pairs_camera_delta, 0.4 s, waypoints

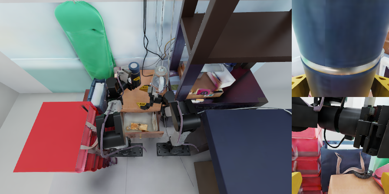R -37 -5 781, -99 -16 0, 14 -90 41, 92. L -76 -138 802, 62 -66 43, 79 53 -32, 66. Camera 1236, 0 -48 -88

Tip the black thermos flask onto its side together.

R: position x=-4 y=+1 z=-3 rotation rx=-4.9 ry=-1.4 rz=-0.8 grip=+1 | L: position x=-15 y=+53 z=-38 rotation rx=-0.4 ry=-0.2 rz=+1.0 grip=-3
